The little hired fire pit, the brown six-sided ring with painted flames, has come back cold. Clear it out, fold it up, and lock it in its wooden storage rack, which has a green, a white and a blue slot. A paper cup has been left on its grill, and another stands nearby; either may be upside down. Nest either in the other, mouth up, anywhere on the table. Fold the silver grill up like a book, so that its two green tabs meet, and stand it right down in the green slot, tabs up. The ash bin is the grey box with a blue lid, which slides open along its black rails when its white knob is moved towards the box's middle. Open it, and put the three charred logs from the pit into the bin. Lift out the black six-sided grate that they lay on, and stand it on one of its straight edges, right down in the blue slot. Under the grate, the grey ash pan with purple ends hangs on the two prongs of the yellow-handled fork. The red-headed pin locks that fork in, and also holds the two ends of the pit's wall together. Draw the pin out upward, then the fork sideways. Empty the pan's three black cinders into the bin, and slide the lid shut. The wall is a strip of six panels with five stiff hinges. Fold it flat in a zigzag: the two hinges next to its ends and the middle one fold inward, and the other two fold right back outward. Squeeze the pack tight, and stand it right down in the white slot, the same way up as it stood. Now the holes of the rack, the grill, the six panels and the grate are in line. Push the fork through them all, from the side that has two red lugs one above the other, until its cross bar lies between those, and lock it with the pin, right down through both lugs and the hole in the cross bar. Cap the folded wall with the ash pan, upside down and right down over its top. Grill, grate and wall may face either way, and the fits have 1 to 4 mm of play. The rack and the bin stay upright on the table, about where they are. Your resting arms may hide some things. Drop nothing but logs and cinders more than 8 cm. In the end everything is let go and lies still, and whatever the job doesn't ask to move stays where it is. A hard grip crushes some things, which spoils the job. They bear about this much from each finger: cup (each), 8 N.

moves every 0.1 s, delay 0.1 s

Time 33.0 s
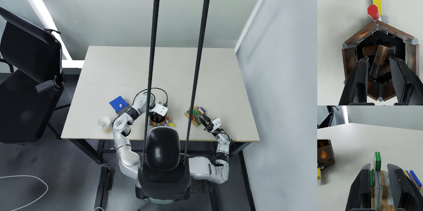C559 R565731371441502581581501559018e576723291 L507737372539592499452519414025e461697338

L501517501
L499510501
L498506500
L498503500500500501495
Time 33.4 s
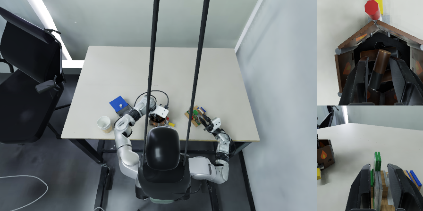C559 R565731371441502581581501559018e576723291 L508742373538592499452519414025e463699338

L498502500500500501495
L498502500500500501490
L499502500500500501490
L499502499500500501492
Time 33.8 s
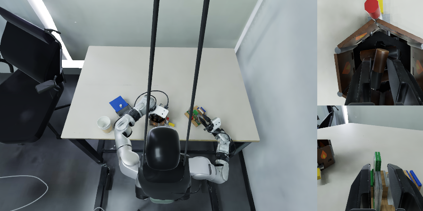C559 R565731371441502581581501559018e576723291 L508742373538593499452519414017e463699338

L499501500500500500492
L499501500500500500495
L500501500500500500495
L499489500500500500505
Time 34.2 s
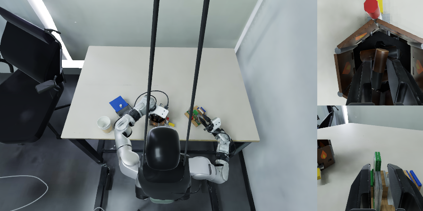C559 R565731371441502581581501559018e576723291 L508742373538593500451519415016e463699338

L498477500
L493470500500498500500e491479500
L491469501500495498500e488479499
L478480501499489499500
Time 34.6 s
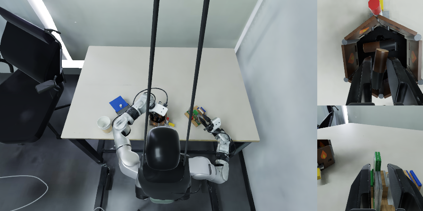C559 R565731371441502581581501559018e576723291 L505736374536593501453519414016e460695337

L472489501499485498500
L453490506500477499500
L444489508501471498500
L439493509501469498500
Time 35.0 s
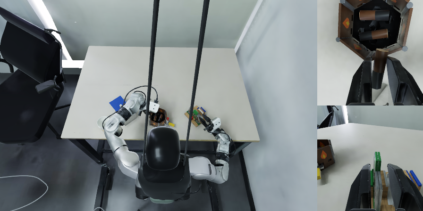C559 R565731371441502581581501559018e576723291 L494733375534594507469518407016e453692335

L440498509501469497500
L445501509501472498500
L452502509502475498500
L464502508502481498500
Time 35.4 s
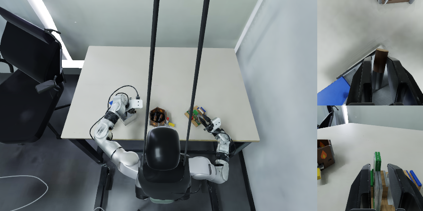C559 R565731371441502581581501559018e576723291 L469733378528594520509518402016e442691327

L473500507502485498500
L487498505502492498500
L495497503501496498500
L499496502
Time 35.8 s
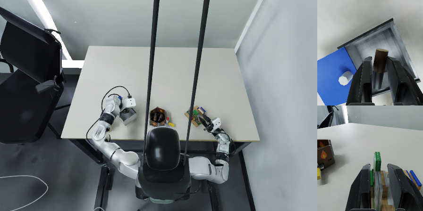C559 R565731371441502581581501559018e576723291 L461735380525594525524519405016e440691325

L499496502
L501496502
L501496502
L501496502
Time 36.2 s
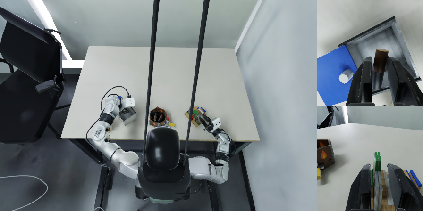C559 R565731371441502581581501559018e576723291 L460735380525593525525519405016e440691325

L501497501
hold
hold
hold
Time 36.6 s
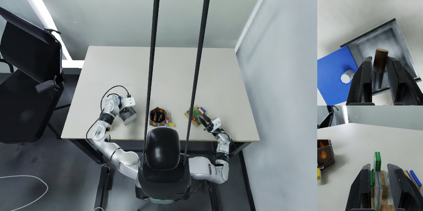C559 R565731371441502581581501559018e576723291 L460734380526593526525519405016e440691325

hold
L500500500500500500514
L500500500500500500509
L500500500500500500505
hold
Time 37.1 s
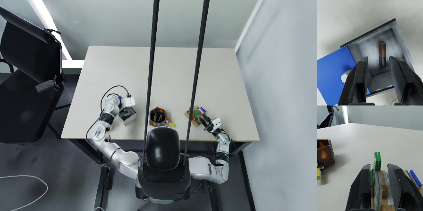C559 R565731371441502581581501559018e576723291 L460734380526593526525519405026e440691325

hold
hold
L508493500502507503500
L516485500504514505500
L527484498506525509500
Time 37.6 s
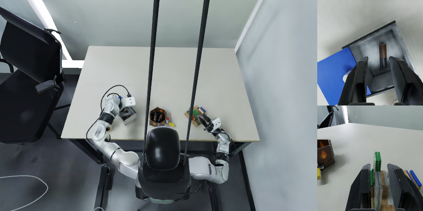C559 R565731371441502581581501559018e576723291 L462732381527593526522521405026e441691325

L532489497506531511500
L537493496507534513500
L537496495508535513500
L536498494508534514500
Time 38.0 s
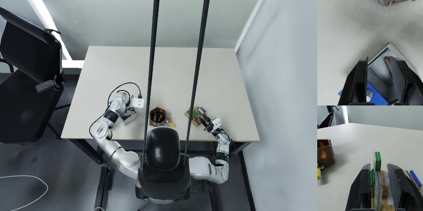C559 R565731371441502581581501559018e576723291 L473727380526593525485530406026e443688328

L535500494508535514500
L535502494508534514500
L533504493509534514500
L534506492509534515500
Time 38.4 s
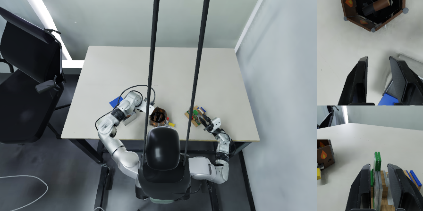C559 R565731371441502581581501559018e576723291 L486726377523594525445534424026e448688331

L533507492510534515500
L532509493511533515500
L531511493511533515500
L529513494511531515500
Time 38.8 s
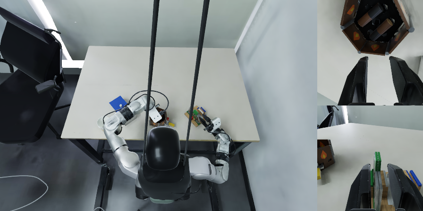C559 R565731371441502581581501559018e576723291 L498728374518594528415529457026e454687335

L526514494511528514500
L519513496509522511500
L514510497506516508500
L507506499504509505500
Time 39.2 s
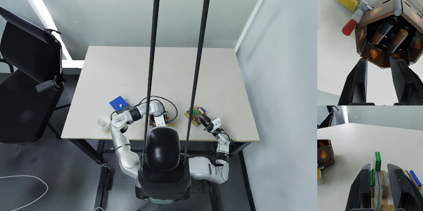C559 R565731371441502581581501559018e576723291 L507732372515593534403520489026e460687338

L503503500502504503500
hold
hold
hold
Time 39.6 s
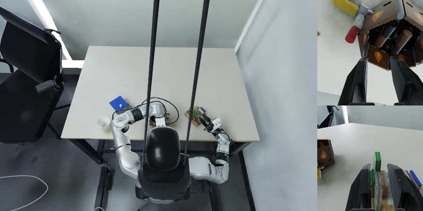C559 R565731371441502581581501559018e576723291 L508733372514593535402517495026e462688338

hold
hold
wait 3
L499512502
L499523504
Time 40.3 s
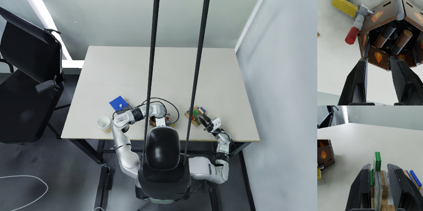C559 R565731371441502581581501559018e576723291 L508733372514593535401516496026e462688338

L498530505500501500500
L498530507
L498525506
L499520504
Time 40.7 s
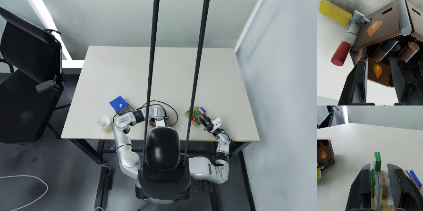C559 R565731371441502581581501559018e576723291 L509743373515593535401517497026e463692339

L498511502
L499506500
L499503500499500500495
L499502499499500500495
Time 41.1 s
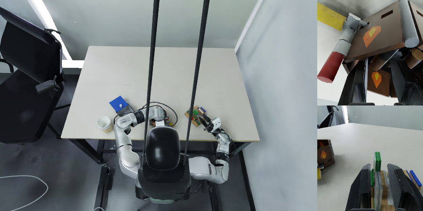C559 R565731371441502581581501559018e576723291 L508746374515592535401517497026e464694339

L500502499499500500490
L500502499499500500490
L499501500500499500491
L500501499500500500493
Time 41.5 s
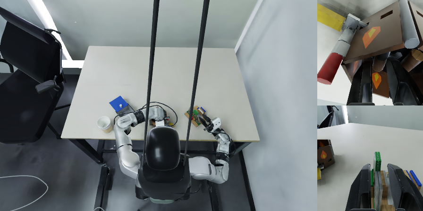C559 R565731371441502581581501559018e576723291 L508746374515593535401517497015e464694339

L500501499500500500495
L499501500500499500495
L499488499500499500505
L498475498
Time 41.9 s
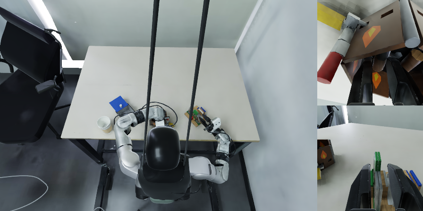C559 R565731371441502581581501559018e576723291 L508746374515592535401517497015e464694339

L499466497
L501464497
L493473498499500499500
L486479499499498499500
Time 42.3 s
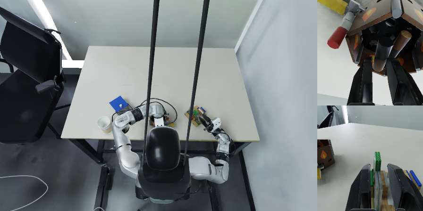C559 R565731371441502581581501559018e576723291 L506737374513592536401516495015e461689338

L471486502500496499500
L460488504500495498500
L449490506500494498500
L443492506500493498500
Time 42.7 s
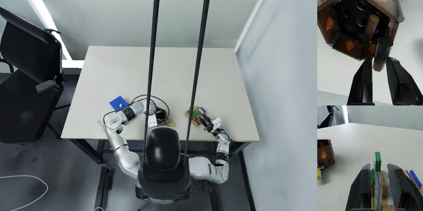C559 R565731371441502581581501559018e576723291 L492732376509593536402515487015e453686335

L442498506500493498500
L441503507500492498500
L448507508501493499500
L453507507501494500500
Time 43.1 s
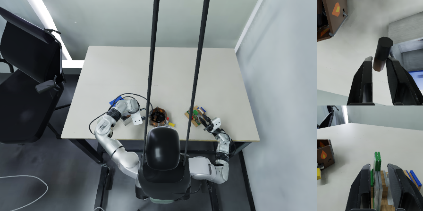C559 R565731371441502581581501559018e576723291 L471733378507593536404516477015e444685329

L465506506501495500500
L474504504500497500500
L486502502
L493500501
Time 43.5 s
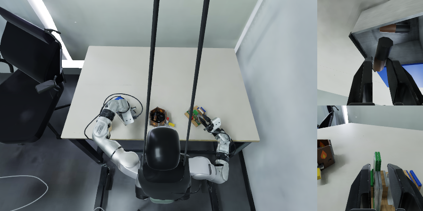C559 R565731371441502581581501559018e576723291 L460735380505593537405516472015e442686327

hold
hold
hold
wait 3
L500499501501499500514
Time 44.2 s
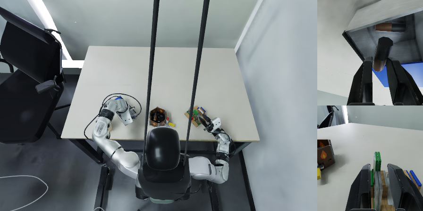C559 R565731371441502581581501559018e576723291 L459735380505593537405516472015e442686326

L500499501501500500510
L501499501501500500506
hold
hold
